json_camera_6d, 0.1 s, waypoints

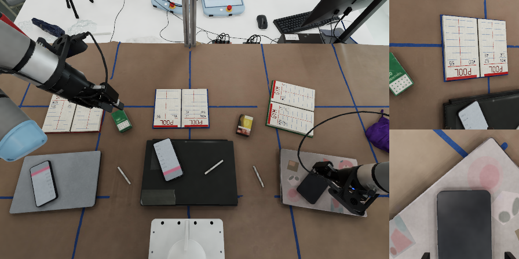R 474 194 604, -1 35 94, -68 -69 25, 87. L -240 -67 487, 39 31 86, 92 -9 -39, 44. Camera 691, 1 -35 -94
{"right": {"position": [0.474, 0.194, 0.604], "rotation": [-0.735, 0.634, -0.239, -0.678, -0.691, 0.251], "gripper": 0.087}, "left": {"position": [-0.240, -0.067, 0.487], "rotation": [0.045, -0.946, 0.322, 0.919, -0.087, -0.386], "gripper": 0.044}}

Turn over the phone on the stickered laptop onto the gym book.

{"right": {"position": [0.474, 0.200, 0.618], "rotation": [-0.747, 0.622, -0.233, -0.664, -0.703, 0.255], "gripper": 0.087}, "left": {"position": [-0.240, -0.067, 0.487], "rotation": [0.046, -0.945, 0.322, 0.922, -0.084, -0.378], "gripper": 0.044}}
